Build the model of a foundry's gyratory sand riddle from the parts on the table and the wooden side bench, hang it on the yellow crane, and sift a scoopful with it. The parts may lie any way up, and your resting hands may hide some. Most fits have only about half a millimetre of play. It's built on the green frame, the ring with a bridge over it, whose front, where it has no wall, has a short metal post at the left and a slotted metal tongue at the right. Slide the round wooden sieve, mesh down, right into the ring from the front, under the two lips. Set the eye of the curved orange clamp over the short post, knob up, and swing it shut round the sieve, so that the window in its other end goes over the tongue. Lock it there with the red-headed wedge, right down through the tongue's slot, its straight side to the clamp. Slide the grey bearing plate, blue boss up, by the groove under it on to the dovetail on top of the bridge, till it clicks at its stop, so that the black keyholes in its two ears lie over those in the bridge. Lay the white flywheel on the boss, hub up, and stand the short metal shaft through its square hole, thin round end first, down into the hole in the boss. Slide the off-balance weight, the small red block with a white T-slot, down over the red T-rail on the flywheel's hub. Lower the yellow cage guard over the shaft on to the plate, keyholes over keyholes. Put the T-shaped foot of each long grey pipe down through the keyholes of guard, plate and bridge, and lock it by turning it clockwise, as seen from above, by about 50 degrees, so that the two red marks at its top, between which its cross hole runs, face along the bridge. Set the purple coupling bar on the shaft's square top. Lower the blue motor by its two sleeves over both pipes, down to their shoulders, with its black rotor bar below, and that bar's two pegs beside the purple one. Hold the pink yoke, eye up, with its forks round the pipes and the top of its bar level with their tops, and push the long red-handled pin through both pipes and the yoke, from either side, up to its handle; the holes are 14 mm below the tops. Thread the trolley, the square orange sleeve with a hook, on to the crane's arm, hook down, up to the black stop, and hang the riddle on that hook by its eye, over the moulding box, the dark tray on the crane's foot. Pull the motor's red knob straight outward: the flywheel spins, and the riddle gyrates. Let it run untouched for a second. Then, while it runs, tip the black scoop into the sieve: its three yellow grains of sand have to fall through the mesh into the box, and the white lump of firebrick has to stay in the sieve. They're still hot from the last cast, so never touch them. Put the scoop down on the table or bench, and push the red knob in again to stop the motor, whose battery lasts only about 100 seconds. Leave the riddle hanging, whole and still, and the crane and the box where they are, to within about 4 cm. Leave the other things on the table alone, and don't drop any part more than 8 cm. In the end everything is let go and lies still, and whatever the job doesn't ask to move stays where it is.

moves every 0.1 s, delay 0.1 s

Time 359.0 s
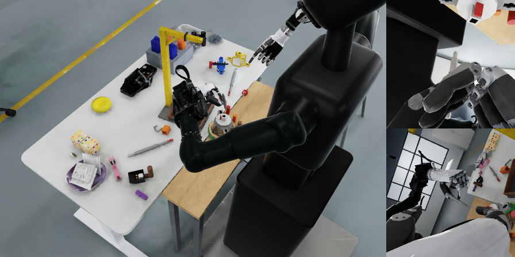C552 R565716513421505439479592534075e662652522 L533733465589545496495519598011e504690374

L505511509499505511493
L504512507499504508493e497492512
L502511506500503506493e497491510
L500511504500502505493
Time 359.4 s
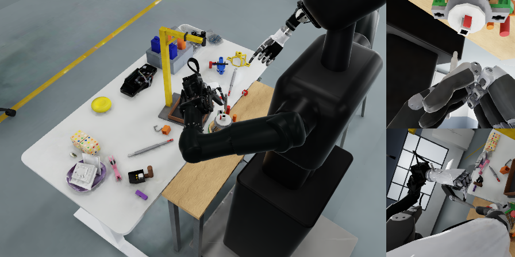C552 R565716513421505439479592534075e662652522 L535738468581558490499519598011e503687379

L501510503
L501506502
L500506500
L501507500
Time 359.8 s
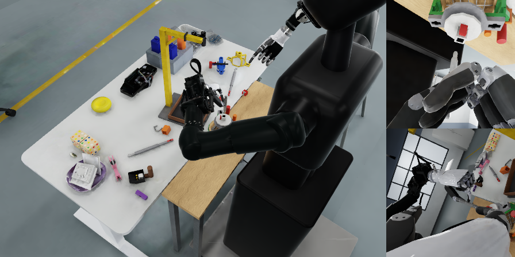C552 R565716513421505439479592534075e662652522 L535741469579560489499519598011e503687381

L501508501
L501507501e499498503
L500508501e499498503
L499506500
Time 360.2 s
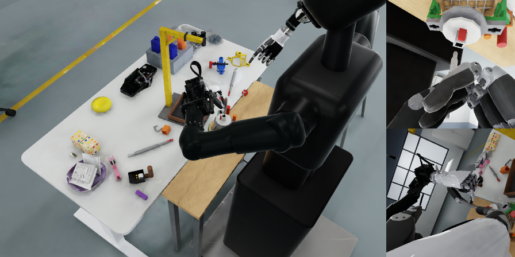C552 R565716513421505439479592534075e662652522 L535743469579560489499519598011e503687381

L499503500
hold
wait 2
L500501501501504500493
L500502501501507500493
